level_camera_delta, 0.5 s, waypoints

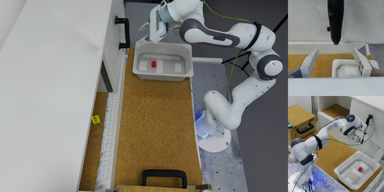R -1 719 722, -71 70 2, 4 1 100, 79. Camera 1139, 2 89 45, 100 -2 0

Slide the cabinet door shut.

R436516505501500498501
